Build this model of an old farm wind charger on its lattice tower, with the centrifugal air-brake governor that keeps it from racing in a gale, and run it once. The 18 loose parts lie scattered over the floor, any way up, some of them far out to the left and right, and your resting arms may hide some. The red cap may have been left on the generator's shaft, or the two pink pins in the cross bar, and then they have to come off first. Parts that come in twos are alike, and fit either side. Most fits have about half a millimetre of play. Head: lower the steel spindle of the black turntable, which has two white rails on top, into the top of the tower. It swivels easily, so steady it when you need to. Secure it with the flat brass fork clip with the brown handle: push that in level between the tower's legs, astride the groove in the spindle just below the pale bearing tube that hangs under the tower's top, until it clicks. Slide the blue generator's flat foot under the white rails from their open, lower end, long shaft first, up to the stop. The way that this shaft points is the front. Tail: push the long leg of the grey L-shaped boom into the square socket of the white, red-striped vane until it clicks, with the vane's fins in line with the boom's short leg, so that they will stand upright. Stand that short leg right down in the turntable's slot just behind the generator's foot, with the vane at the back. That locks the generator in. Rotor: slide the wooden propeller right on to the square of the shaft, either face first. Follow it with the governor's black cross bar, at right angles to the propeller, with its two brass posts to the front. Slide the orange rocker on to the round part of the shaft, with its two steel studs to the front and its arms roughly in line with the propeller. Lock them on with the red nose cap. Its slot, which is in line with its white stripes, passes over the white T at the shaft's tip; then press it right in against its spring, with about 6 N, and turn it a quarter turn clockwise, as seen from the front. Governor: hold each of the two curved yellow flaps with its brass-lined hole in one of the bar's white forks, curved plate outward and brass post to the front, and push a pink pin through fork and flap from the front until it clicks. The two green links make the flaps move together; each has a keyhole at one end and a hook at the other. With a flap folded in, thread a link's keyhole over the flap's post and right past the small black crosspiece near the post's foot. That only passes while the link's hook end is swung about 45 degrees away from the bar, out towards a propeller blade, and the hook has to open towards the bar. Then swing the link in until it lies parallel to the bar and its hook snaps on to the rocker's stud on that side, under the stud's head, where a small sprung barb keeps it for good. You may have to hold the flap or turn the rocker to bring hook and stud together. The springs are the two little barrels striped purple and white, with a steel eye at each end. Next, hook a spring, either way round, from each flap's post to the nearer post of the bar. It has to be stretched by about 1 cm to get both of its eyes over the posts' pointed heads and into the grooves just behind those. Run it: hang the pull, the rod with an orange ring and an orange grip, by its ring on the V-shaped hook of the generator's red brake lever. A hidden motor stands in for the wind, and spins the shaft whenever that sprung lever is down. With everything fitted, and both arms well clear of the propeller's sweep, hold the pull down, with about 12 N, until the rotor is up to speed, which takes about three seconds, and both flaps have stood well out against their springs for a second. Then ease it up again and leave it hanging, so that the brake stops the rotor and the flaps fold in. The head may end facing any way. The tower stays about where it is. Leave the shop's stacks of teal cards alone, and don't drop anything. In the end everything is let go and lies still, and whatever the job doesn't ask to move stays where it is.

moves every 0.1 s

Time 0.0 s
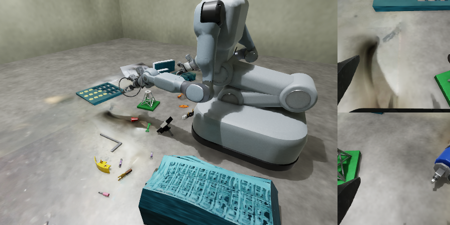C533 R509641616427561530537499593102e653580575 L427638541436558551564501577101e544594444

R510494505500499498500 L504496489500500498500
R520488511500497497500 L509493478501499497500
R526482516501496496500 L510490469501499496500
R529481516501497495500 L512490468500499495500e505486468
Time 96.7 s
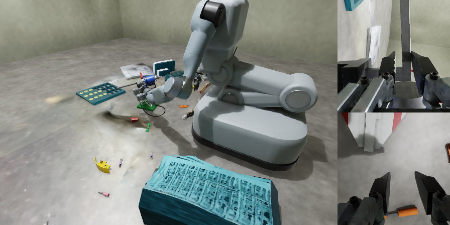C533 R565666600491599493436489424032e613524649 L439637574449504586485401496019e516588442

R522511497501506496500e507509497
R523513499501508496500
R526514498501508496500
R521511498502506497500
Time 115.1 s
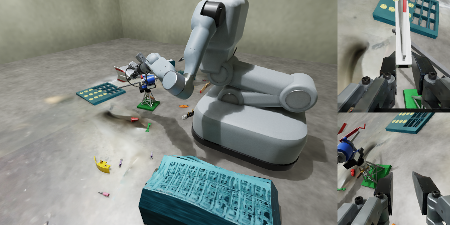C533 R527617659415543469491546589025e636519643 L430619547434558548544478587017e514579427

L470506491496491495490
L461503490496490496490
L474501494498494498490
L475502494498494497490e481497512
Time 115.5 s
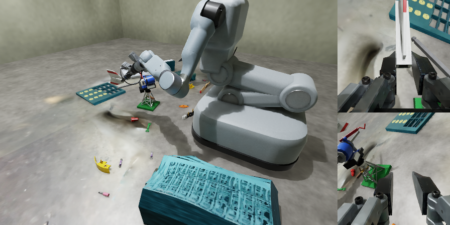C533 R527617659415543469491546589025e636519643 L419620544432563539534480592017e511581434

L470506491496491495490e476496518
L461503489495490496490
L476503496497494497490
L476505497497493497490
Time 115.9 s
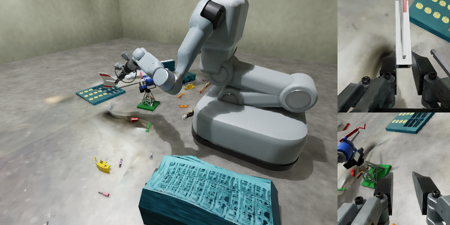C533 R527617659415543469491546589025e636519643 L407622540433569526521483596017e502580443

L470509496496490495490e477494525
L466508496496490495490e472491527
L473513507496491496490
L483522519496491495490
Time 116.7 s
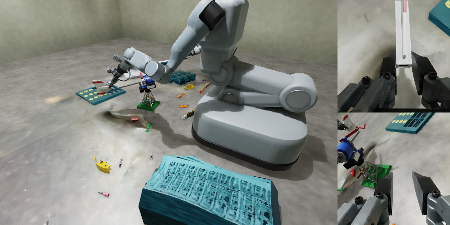C533 R527617659415543469491546589025e636519643 L393635548438578503495492600017e491578471

L490524528496492496490
L493516516497494497490
L494516513497495497490
L492518514497494497490
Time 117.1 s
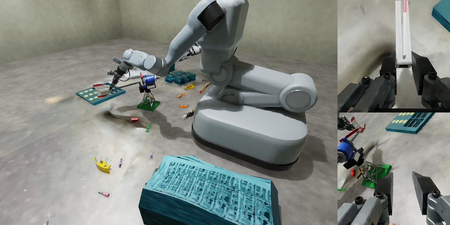C533 R527617659415543469491546589025e636519643 L390643556442581495486496599017e488574487

L494517520497494496490
L493513514497495497490e490477537
L493510509498496498490e491478529
L495505503
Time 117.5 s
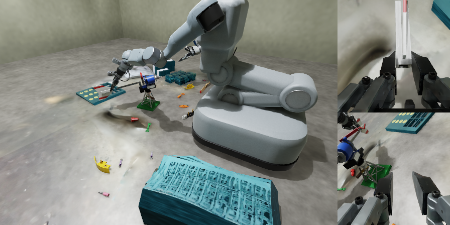C533 R527617659415543469491546589025e636519643 L389648561445583489480500598017e486567501

L503501502
L507500504
L509500506
L508500505500499500490
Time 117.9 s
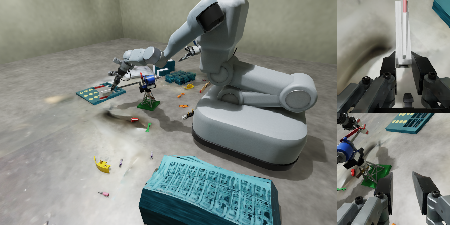C533 R527617659415543469491546589025e636519643 L390648562445583488479500598017e486567501

L508500506e496496500
L509500506e495495499
L503496502498501501490
L501496502
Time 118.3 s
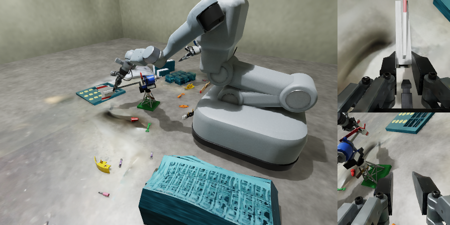C533 R527617659415543469491546589025e636519643 L393649563446583487478501598017e486567501

L500498503
L500498504
L500498503
L500498503
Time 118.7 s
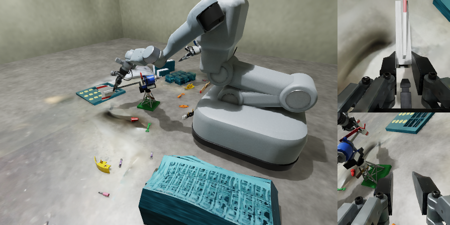C533 R527617659415543469491546589025e636519643 L394648563446583487478501598017e486567501

L499499502
L499499502
hold
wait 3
L501499500501500500490
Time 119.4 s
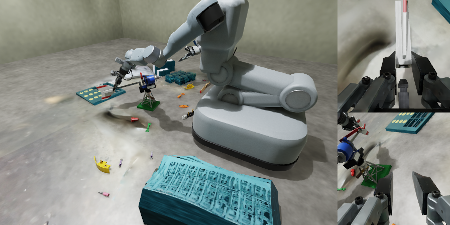C533 R527617659415543469491546589025e636519643 L393648564445583488478500598017e486567501

L502497500502500500490
L502499498
L501501497
L503501498
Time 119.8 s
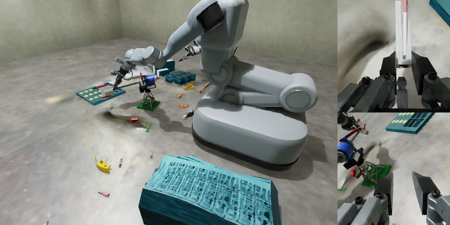C533 R527617659415543469491546589025e636519643 L394647564445583489479499598017e485567500

L504500499
L505500499
L505500499e495498494
L504500499e494496493
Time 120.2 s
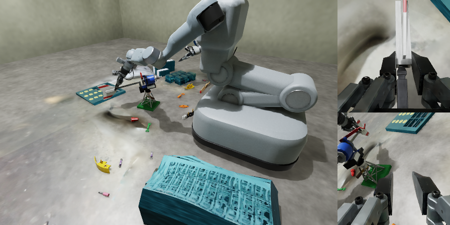C533 R527617659415543469491546589025e636519643 L396648564446584489478499598017e485567498

L500497498
L501497500
L502498499
L502499498
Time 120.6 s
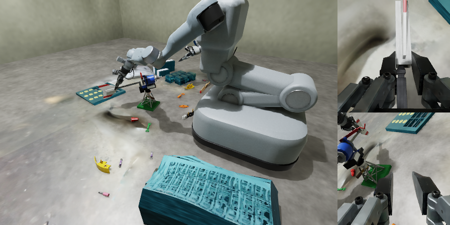C533 R527617659415543469491546589025e636519643 L397646565445583489479499598017e484567498

L503501498
L503501498e495496495
L504501499e494495495
L503498499
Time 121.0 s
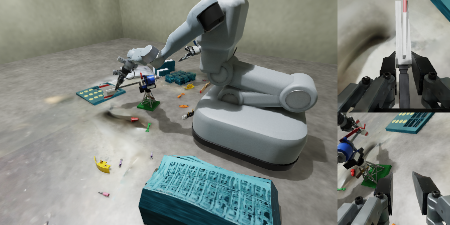C533 R527617659415543469491546589025e636519643 L398647565446583489478499598017e483566497

L506498501
L506499500
L507501500
L507500499
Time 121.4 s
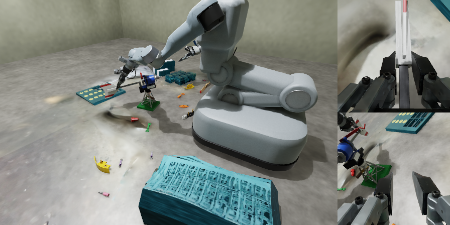C533 R527617659415543469491546589025e636519643 L400646566445583489478499598017e483566496

L507500499
L507500500e495497495
L507500500e494496495
L505498500
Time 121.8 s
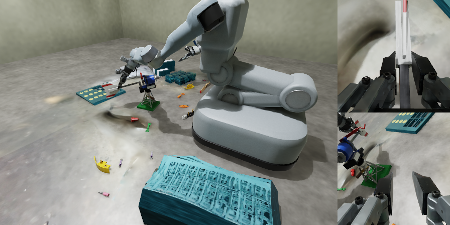C533 R527617659415543469491546589025e636519643 L403645566446583489478499598017e482566495

L506499500
L507500500
L507501499
L507500500e496497496
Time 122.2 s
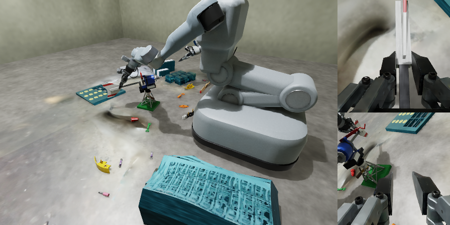C533 R527617659415543469491546589025e636519643 L405645567446583489478499598017e482566494

L507500499e495496495
L505498500
L507499500
L508499500
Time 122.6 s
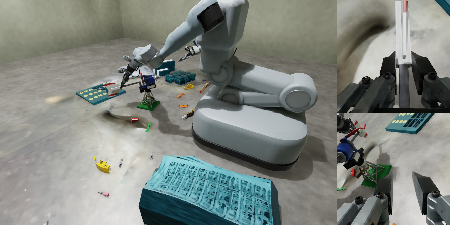C533 R527617659415543469491546589025e636519643 L407644567445583489478499598017e481565493

L507500500
L507501500e496496497
L507500500e495495497
L506499500
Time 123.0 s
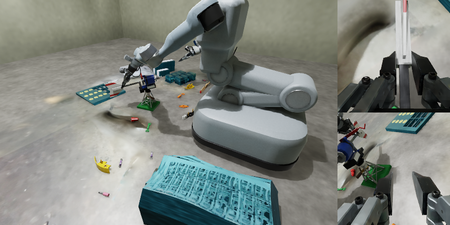C533 R527617659415543469491546589025e636519643 L410644567445583489478499598017e480564492

L507499501
L508499500
L507500500
L508501500e495495497
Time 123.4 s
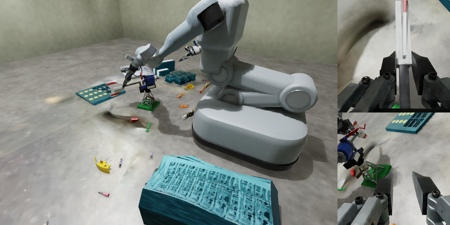C533 R527617659415543469491546589025e636519643 L412643568445583489478499598017e480564492

L508501500e494493497
L507499501
L508499501
L509500502
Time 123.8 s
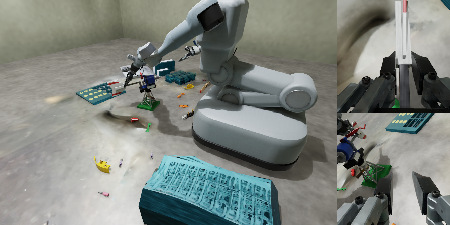C533 R527617659415543469491546589025e636519643 L414643568445583489478499598017e479562492

L507500501
L509502501e496495499
L510502501e495493499
L508501502
